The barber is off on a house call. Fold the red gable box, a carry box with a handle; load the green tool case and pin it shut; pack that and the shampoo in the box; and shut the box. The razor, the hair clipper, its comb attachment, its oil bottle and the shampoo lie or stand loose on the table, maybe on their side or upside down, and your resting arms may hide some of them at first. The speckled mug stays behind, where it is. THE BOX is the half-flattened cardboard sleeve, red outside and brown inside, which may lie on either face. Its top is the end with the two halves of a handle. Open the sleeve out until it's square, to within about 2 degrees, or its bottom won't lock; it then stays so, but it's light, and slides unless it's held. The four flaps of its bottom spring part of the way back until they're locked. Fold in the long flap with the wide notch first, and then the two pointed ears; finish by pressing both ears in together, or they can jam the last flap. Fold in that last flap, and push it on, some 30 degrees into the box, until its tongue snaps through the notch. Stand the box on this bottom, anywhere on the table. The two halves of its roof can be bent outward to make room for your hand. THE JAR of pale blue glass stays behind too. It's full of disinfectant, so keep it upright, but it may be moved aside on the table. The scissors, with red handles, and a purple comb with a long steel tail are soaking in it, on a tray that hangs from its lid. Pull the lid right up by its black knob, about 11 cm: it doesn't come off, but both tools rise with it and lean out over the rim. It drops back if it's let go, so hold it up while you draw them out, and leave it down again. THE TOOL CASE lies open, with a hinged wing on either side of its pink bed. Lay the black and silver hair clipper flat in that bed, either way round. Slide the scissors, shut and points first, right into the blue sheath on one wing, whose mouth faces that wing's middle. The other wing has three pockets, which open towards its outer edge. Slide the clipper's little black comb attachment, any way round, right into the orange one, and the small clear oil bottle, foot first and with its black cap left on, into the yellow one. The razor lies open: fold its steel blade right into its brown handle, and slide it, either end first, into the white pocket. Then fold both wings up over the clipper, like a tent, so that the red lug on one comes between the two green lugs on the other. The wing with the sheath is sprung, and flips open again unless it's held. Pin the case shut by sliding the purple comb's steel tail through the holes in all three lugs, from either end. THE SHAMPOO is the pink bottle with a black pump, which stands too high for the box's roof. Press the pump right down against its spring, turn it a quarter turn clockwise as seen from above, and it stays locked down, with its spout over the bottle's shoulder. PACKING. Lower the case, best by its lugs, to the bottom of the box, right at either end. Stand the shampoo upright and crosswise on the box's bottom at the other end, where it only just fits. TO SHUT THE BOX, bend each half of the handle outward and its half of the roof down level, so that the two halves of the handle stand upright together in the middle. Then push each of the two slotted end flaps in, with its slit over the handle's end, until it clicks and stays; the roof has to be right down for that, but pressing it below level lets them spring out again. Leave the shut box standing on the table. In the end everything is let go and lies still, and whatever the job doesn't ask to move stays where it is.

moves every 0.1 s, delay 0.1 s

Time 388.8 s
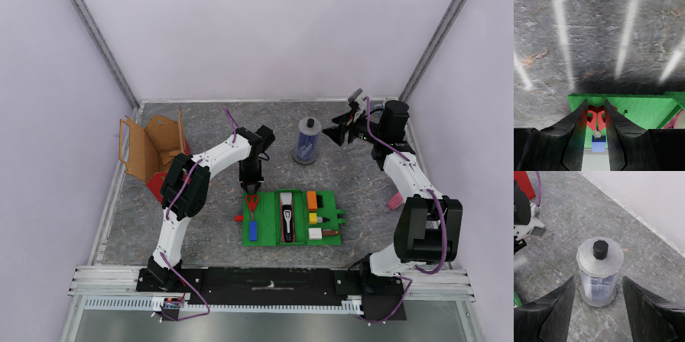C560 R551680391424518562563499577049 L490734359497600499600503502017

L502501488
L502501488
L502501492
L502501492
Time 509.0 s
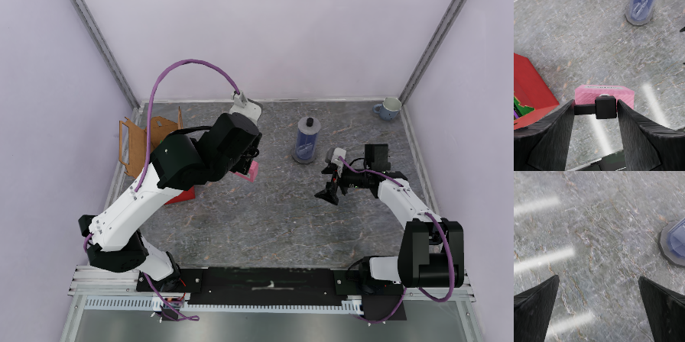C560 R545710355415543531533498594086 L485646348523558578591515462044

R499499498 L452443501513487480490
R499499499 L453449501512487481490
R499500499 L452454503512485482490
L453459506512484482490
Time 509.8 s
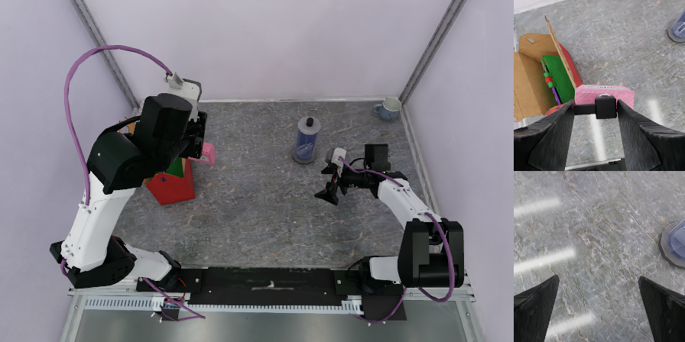C560 R544710355415543530533498594086 L456636353506553584598514483044

L458471513513482484490
L458471513514482485490
L461469515515482485490
L464470518516482486490
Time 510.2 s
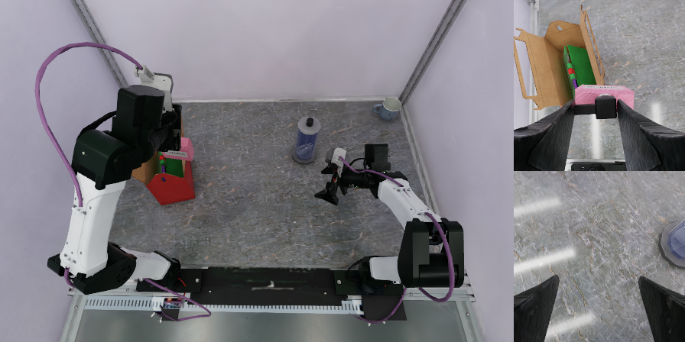C560 R544710355415543530533498594086 L440637356493555583599514499044

L465470522517483487490
L468470523518484488490
L473477531518487488490
L479484538517490489490
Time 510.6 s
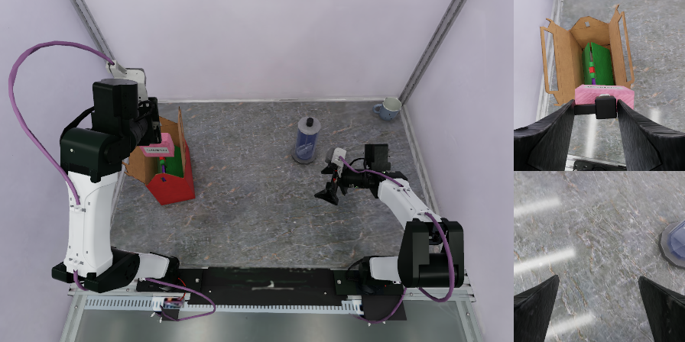C560 R544710355415543530533498594086 L427638360482556581598513513044

L484486541517492490490
L488485545517494490490
L490484548518496490490
L490485548519496491490
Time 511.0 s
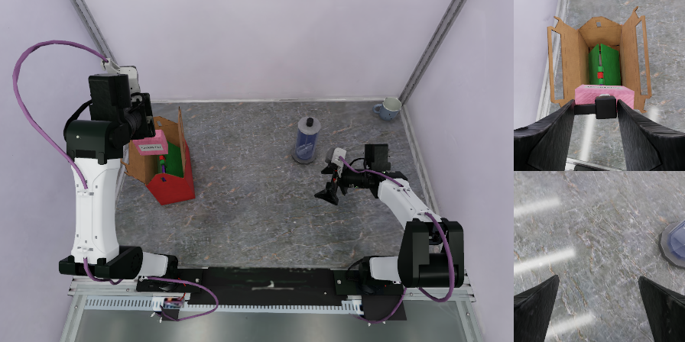C560 R544710355415543530533498594086 L421645369480560577598511517044

L490488549519496492490
L491489549518496492490
L491485547519496493490
L491487546520495493490
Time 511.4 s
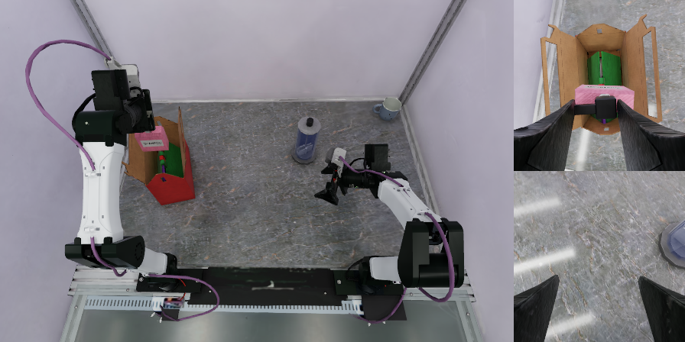C560 R544710355415543530533498594086 L417654379481563575598510516044

L492490544520495494490
L494492542520495494490
L494492543520495494490
L495493542521495494490
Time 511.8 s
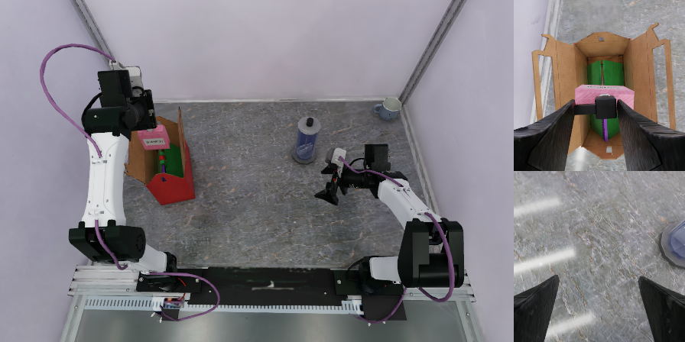C560 R544710355415543530533498594086 L414664386482565574598509516044

L495491539521494495490
L497481532522494495490
L498477529522494495490
L498474526522494495490
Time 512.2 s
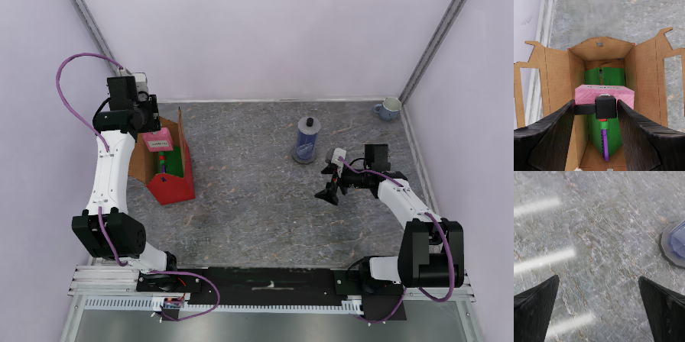C560 R544710355415543530533498594086 L414673391483565574599508515044

L497477523521493496490
L498477518519493496490
L498479515517493495490
L498482514516493495490
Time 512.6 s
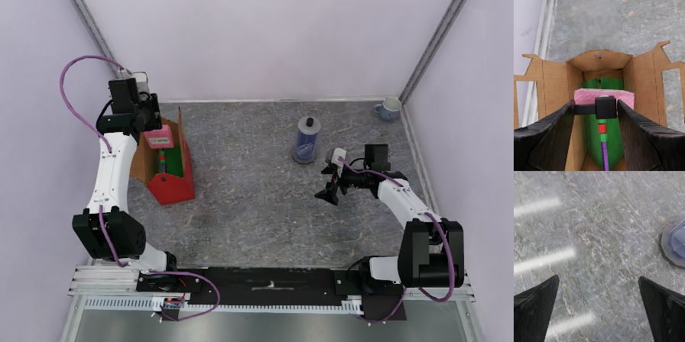C560 R544710355415543530533498594086 L413673394484561578599507515044

L498485513514493495490
L498488511513493495490
L498491510512493495490
L498494508511493495490
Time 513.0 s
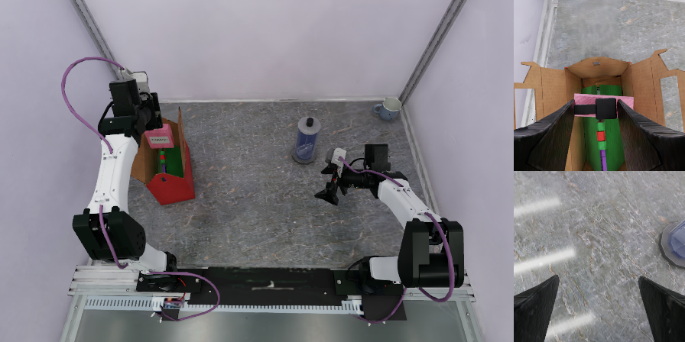C560 R544710355415543530533498594086 L414673397484557581599507515044

L498494506509493495490
L498494504507493494490
L498494503506493494490
L498494503506493494490
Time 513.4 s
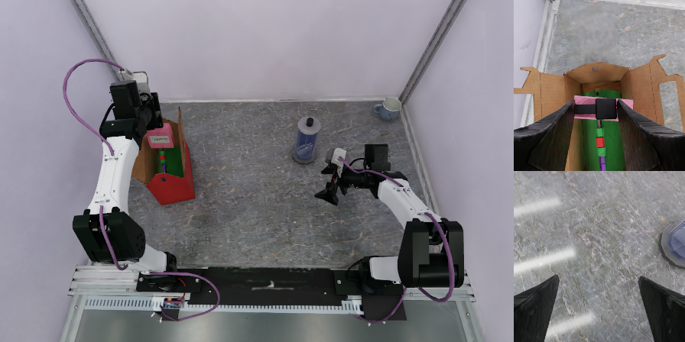C560 R544710355415543530533498594086 L414673397484554582599506515044

L498494503506493494490
L497494503506493494490
L498494502506493495490
L498494502505493495490
L499494501504494495490
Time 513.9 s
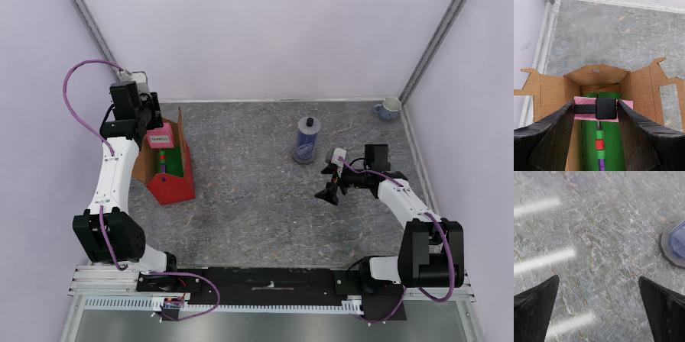C560 R544710355415543530533498594086 L413673398483553583598505517044

L499494501503495496490
L500494501503497497490
L502494501503498497490
L502495501503500498490
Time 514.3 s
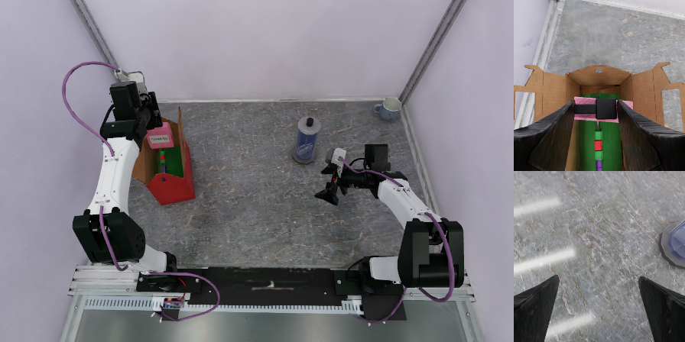C560 R544710355415543530533498594086 L412673398480553583598503522043

L503495501
L503497502
L503497502
L503497502
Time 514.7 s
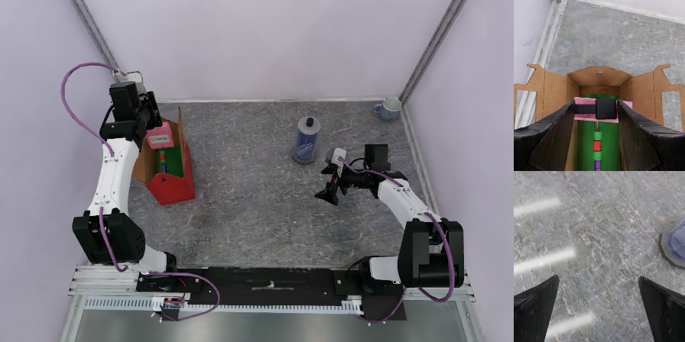C560 R544710355415543530533498594086 L412672398480552583597502523043

L503497502
L502497502
L502497501
L502497501
L501497501
L500497501
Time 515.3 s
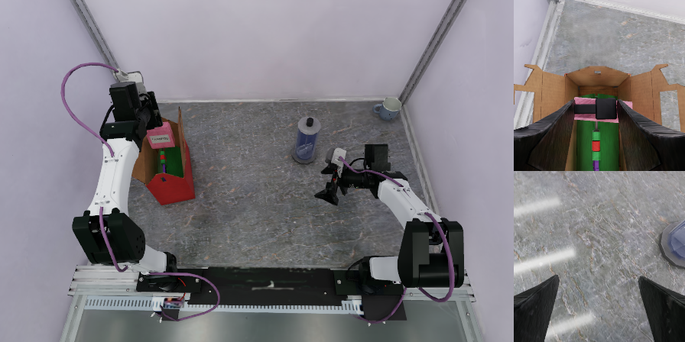C560 R544710355415543530533498594086 L412673398481552583598501522043

L500497501
L499497501
L499497501
L499497501
L499491498502500501490
L499486496503499501490
L499481495505499501490
L500476494506499501490
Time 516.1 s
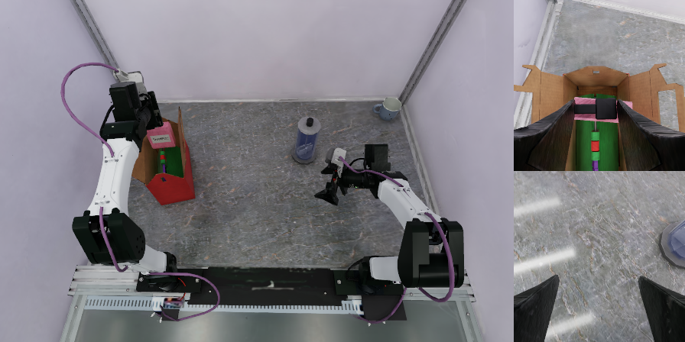C560 R544710355415543530533498594086 L413672398481552584598501521043

L498476500508497501490
L496477506510495501490
L495481514511494501490
L494484519511493501490
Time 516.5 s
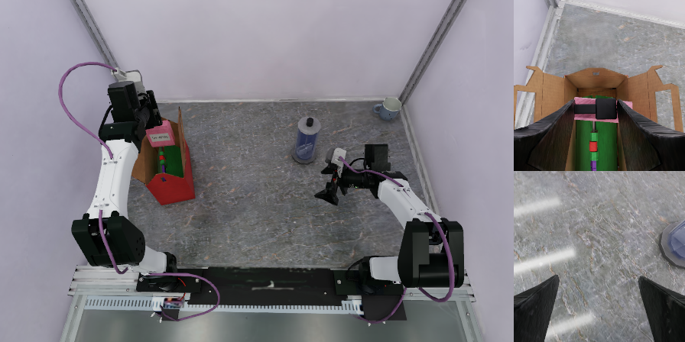C560 R544710355415543530533498594086 L413669398481548585597499522043

L495487517509493501490
L495495515507494501490
L496501513506495501490
L495502512505496501490
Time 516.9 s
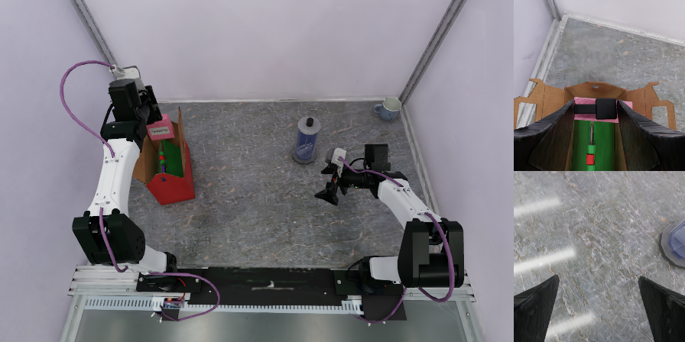C560 R544710355415543530533498594086 L412668401478543587597498525043

L496503511505496502490
L496501511505496502490
L496502510505497502490
L497502509504497501490
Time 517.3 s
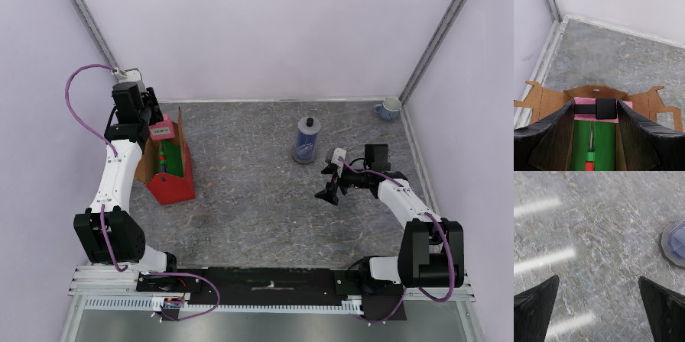C560 R544710355415543530533498594086 L412671403477542588596498526043

L497499508504497501490
L497497507504497501490
L497495506504497501490
L497495506503497501490
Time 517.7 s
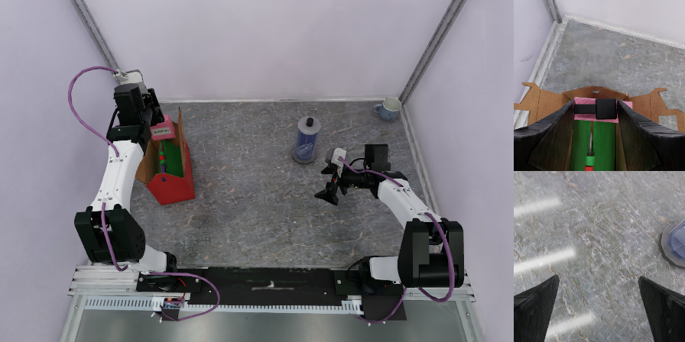C560 R544710355415543530533498594086 L411672404477541588596498526043

L497495505503497501490
L497495505503497501490
L498495505503497501490
L499496504
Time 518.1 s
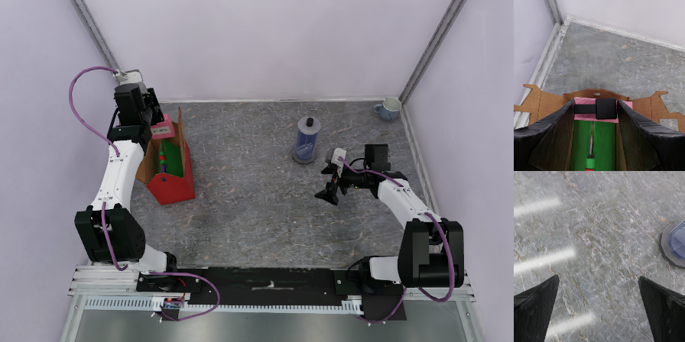C560 R544710355415543530533498594086 L411672404475540588596499528043

L499497502
L499498501
hold
hold
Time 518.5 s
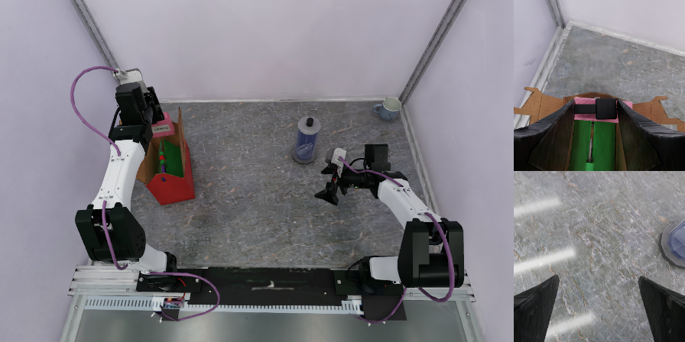C560 R544710355415543530533498594086 L411671405474539588596499529043

hold
L501502501501500499490
L501504503
L501506505502500498490
L500509505
L500512505
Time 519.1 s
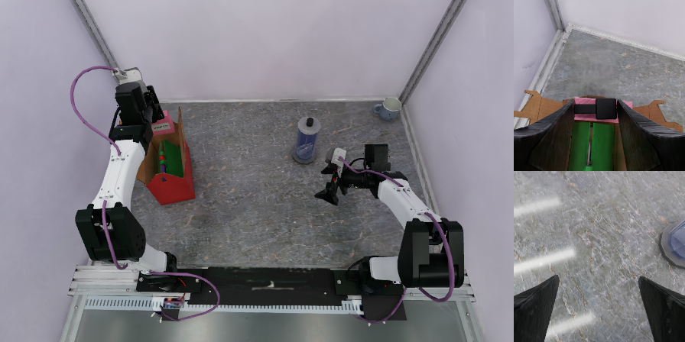C560 R544710355415543530533498594086 L411671406474537589595497530043

L500511506
L500507505
L500505504
L500507503
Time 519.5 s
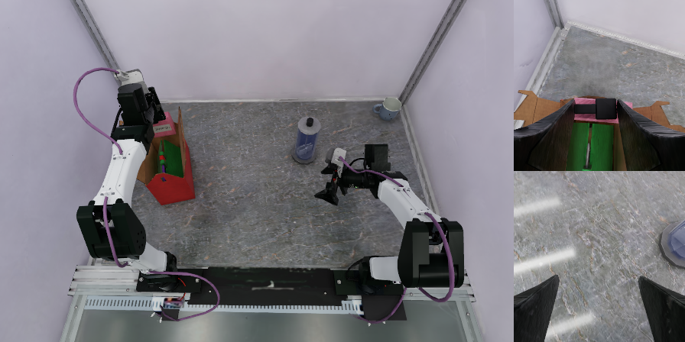C560 R544710355415543530533498594086 L411674407474538589595497530043

L500510503
L500513503500501499490
L499514504
L499510503
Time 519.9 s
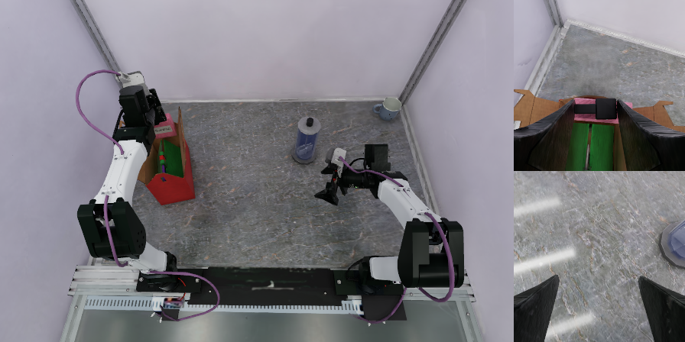C560 R544710355415543530533498594086 L411676407474539588595497530043

L499510503499501499490
L500510503
L500510503
L500512503498501499490
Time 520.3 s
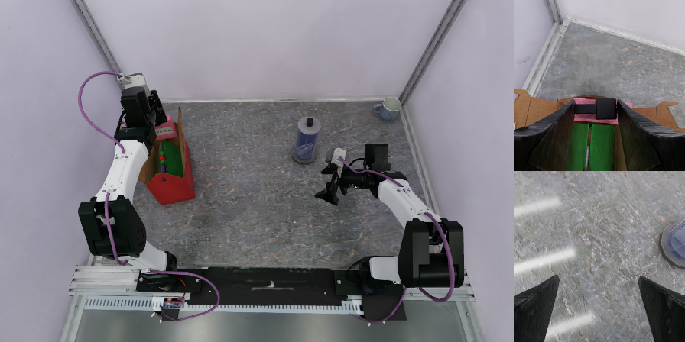C560 R544710355415543530533498594086 L411678408474539588595497530043

L500512503
L500512503497501498490
L500509502
L500506501
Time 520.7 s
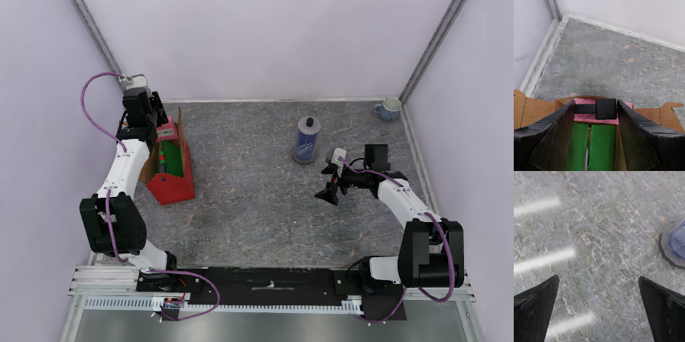C560 R544710355415543530533498594086 L411681409474541587595497530043

L501502500
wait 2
L501505500
L502510500
L502515499
L503519499
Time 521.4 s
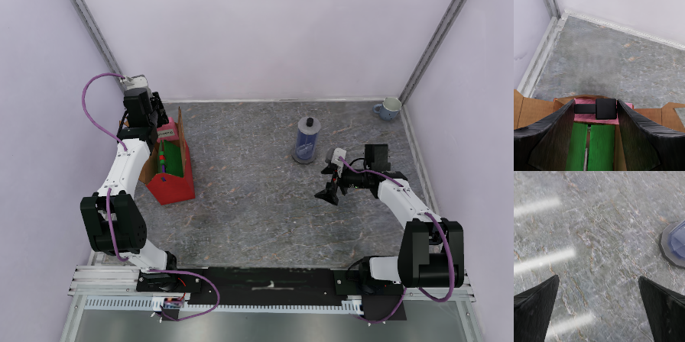C560 R544710355415543530533498594086 L411682409474542587595497530043

L503522500
L504522501
L503522501
L504523501
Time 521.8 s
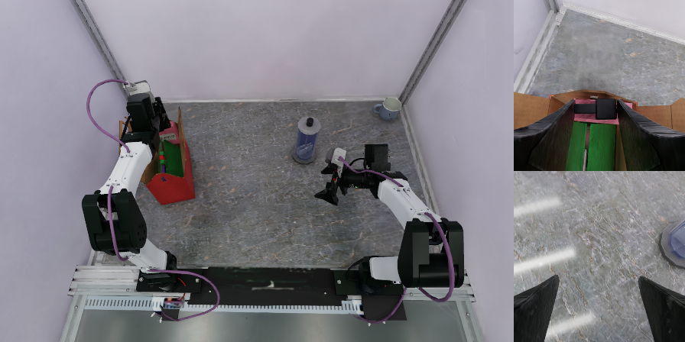C560 R544710355415543530533498594086 L411689409474543587595497530043

L505523501
L505521501
L505520501
L504519501
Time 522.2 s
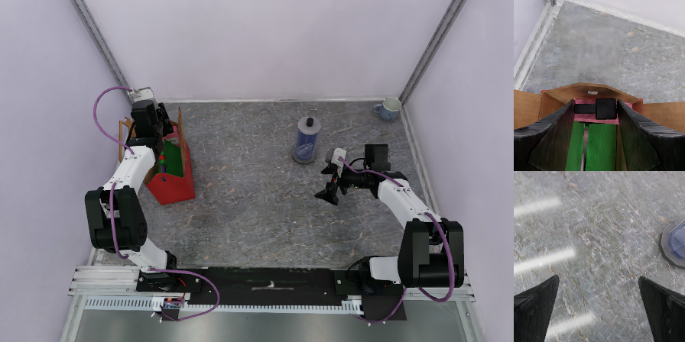C560 R544710355415543530533498594086 L411695409474543587595497530043

L504518501
L503516501
L503515500
L503510500
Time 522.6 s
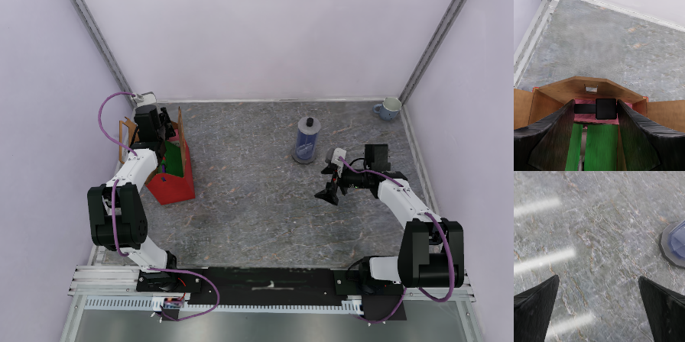C560 R544710355415543530533498594086 L411699409474543587595496530043

L503510499
L503510499
L503512499
L503513499
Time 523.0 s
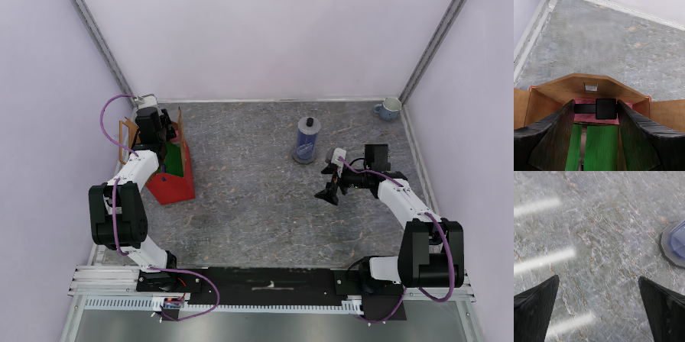C560 R544710355415543530533498594086 L411701409474542587595496530043

L503511499
L503508499
L503506499
L503506498
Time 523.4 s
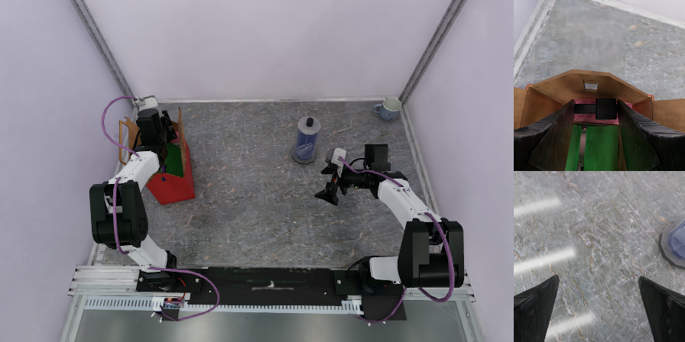C560 R544710355415543530533498594086 L411702409474542587595496530043

L503506498
L503506498
L502506498
L502506498
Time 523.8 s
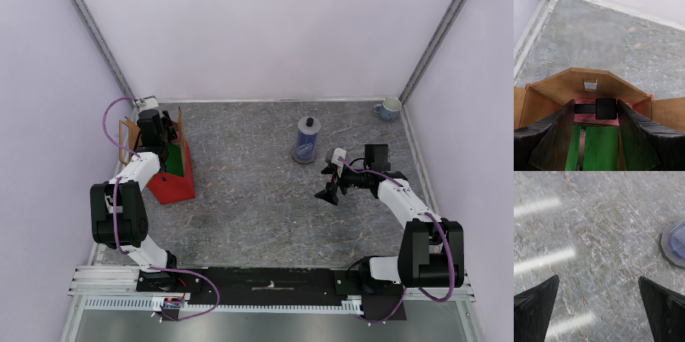C560 R544710355415543530533498594086 L412702409474540588595496530043

L501506498
L501506498
L501506498
L501505498
L501506498
L501505498
L501505498
L501505498
L501505498
L501505498
L501505498
L500505498
L500505498
L500505498
L500504498
L500504498
L500504498
L500504498499503500490
L501504499499506500490
L501504499499509500490
L500503499499510500490
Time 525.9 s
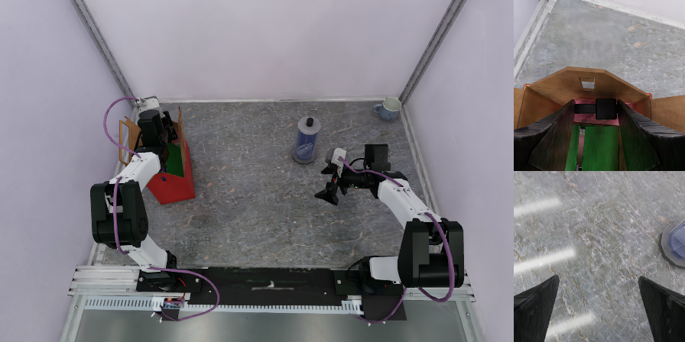C560 R544710355415543530533498594086 L412703409476541588596498527043

L502503500499511499490
L502502500499512499490
L501502499499509499490
L501502499500506499490
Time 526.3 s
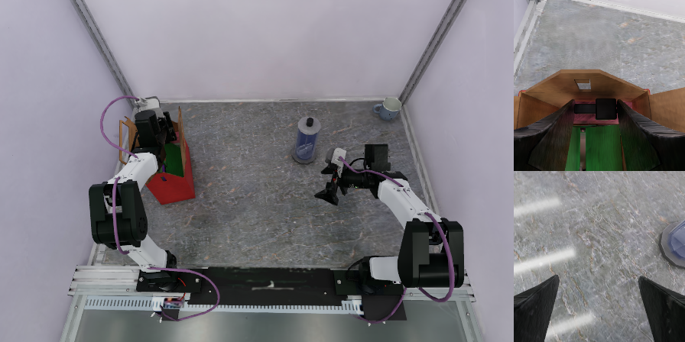C560 R544710355415543530533498594086 L413703410484541590598498518043

L501502499500504499490
L501502499500503499490
L501502499500503499490
L501502499500503499490
L501502499500503499490
L501502498500503499490
L501502498500503499490
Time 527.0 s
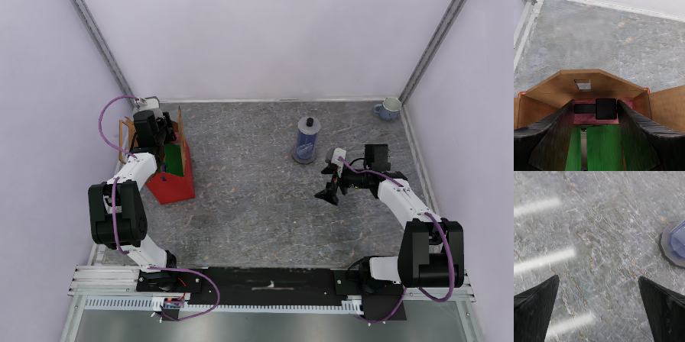C560 R544710355415543530533498594086 L413703410485541590598498518043

L501502498500503499490
L501502499
L501502498
L501502498
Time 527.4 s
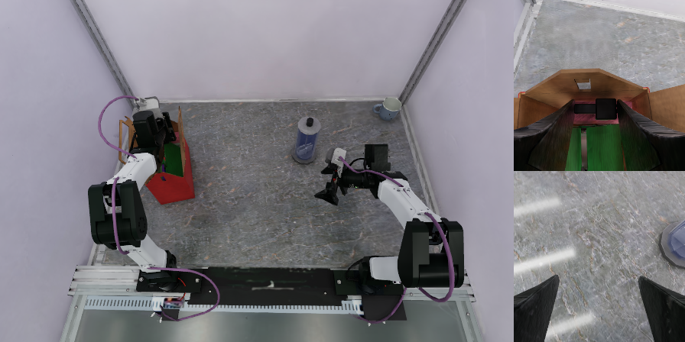C560 R544710355415543530533498594086 L413703410485541590599498517043

L501502498499502499505
L501502498
L501502498
L501502498
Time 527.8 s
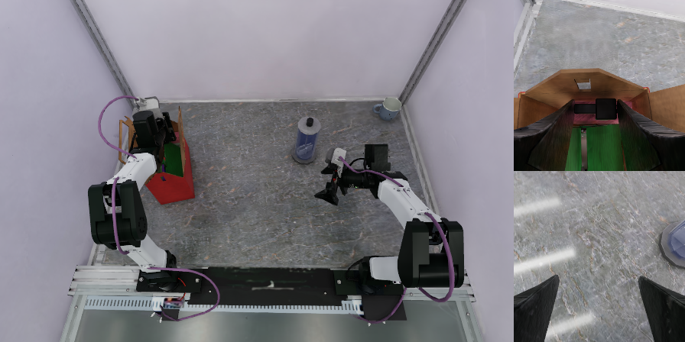C560 R544710355415543530533498594086 L413703410486541590599497517044

L501502498
L501502498499502499514
L501502498499502499513
L499502498499501499511
L495491503503498501500
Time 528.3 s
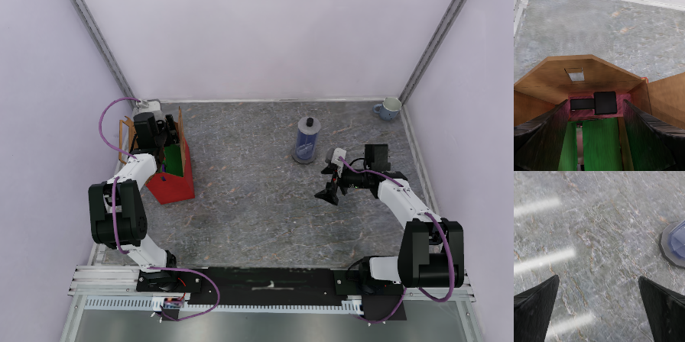C560 R544710355415543530533498594086 L414707408490546588599496513056

L494485505505498501500
L494485505505498502500
L495471505505498502500
L495457505505498502500
L495443504504498501500
L495431503505498501500
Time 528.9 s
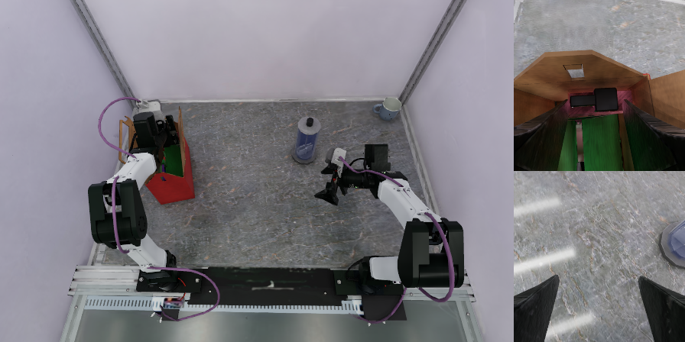C560 R544710355415543530533498594086 L414704408490547588599496513056

L497425491501497501494
L499428479496496501494
L502434462487494500485
L504439449481493500489
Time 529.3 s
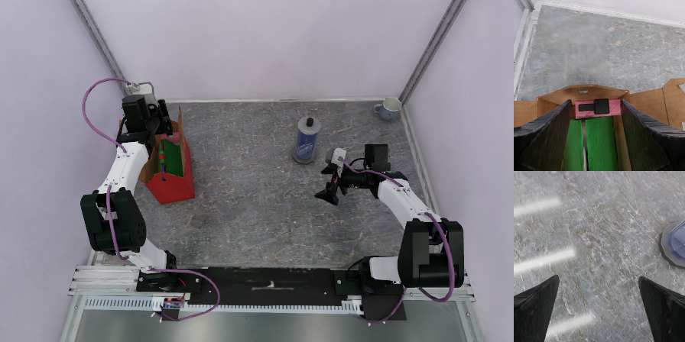C560 R544710355415543530533498594086 L414684407489547587599496514048

L500448439477492499484
L500456433475493497491
L487475436479495493492
L475489442484496489500
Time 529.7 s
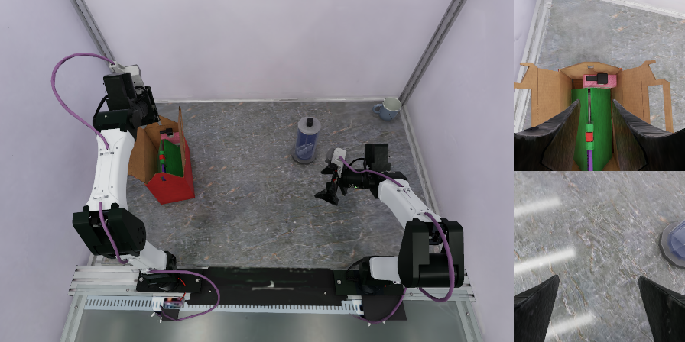C560 R544710355415543530533498594086 L414665394487561578598496520032

L474503456488497489500
L473503464493500487500
L480495474500504487500
L480489479504505487500
